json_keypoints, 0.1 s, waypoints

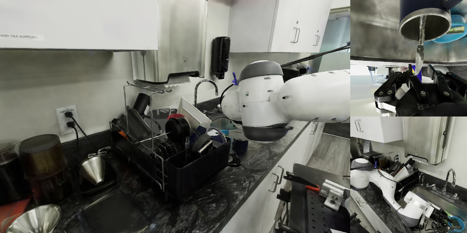R 475 -507 22, 13 -88 -45, 99 14 0, 44. Camera 251 562 442, 55 -77 -34, -82 -58 -1
{"arm": {"points": [459.7, -400.8, 76.0, 443.3, -511.6, 22.3, 506.8, -502.3, 22.1]}}

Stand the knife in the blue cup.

{"arm": {"points": [460.5, -399.8, 76.7, 444.2, -510.2, 22.1, 507.6, -500.8, 21.9]}}
